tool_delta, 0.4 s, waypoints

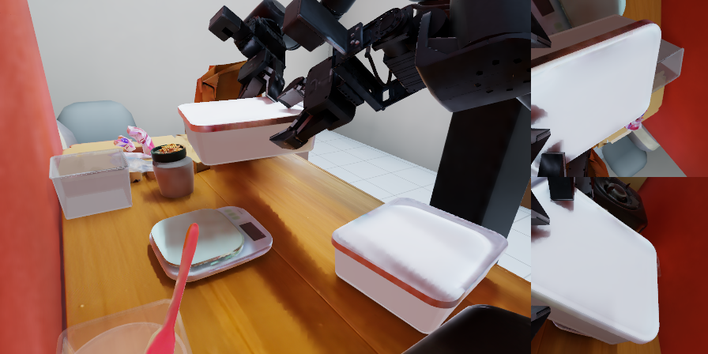R -13 140 622, -7 55 -83, -68 58 44, 76. L 28 137 516, -65 55 52, 14 -59 80, 75. Camera 341, 1 41 91, 100 -2 0

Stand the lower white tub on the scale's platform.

R536526584509495494497 L515425527504506494496
